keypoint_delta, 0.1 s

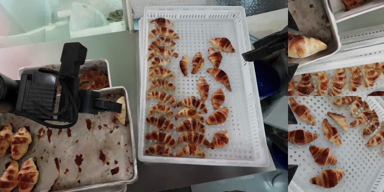R 333 562 365, -42 89 19, 71 19 68, 63. L -98 600 191, 39 91 17, 92 -36 -18, 50. Camera 921, 0 93 36, 100 0 0

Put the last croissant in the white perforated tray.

R500500500497499497503501503 L492501494507498498499503497
